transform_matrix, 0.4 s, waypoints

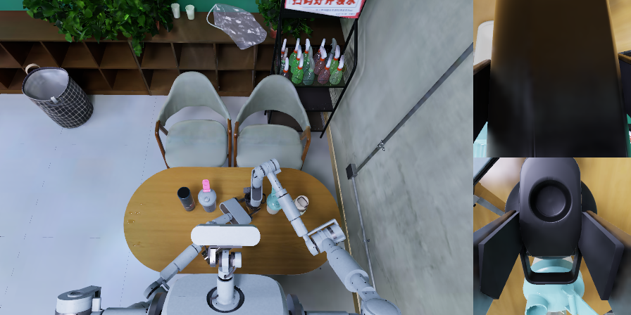R 532 -109 191, 0 1 -100, 100 -3 0, 45. L 528 -107 85, 52 -69 -51, 78 62 -3, 81. Camera 65 -22 1526, 46 0 -89, 1 -100 0
right matrix: 0.029 1.000 0.003 0.532 1.000 -0.029 0.008 -0.109 0.008 0.003 -1.000 0.191; gripper: 0.045
left matrix: -0.337 0.782 0.524 0.528 0.378 0.623 -0.685 -0.107 -0.862 -0.033 -0.506 0.085; gripper: 0.081

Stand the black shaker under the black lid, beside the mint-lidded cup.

right matrix: 0.029 1.000 0.003 0.531 1.000 -0.029 0.007 -0.110 0.007 0.003 -1.000 0.190; gripper: 0.056
left gripper: 0.040
